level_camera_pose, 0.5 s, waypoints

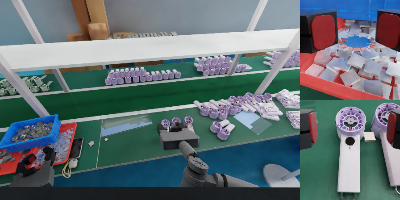R 123 721 523, -7 60 79, 100 1 8, 106. L -702 791 372, -51 24 83, 86 7 51, 15. Base. Camera 847, 0 68 74, 100 0 0
R531680381493560579600501508106 L324698343449524583586507551015 B500500500

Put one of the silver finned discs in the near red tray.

L323698343449525582586506551043 B500500501
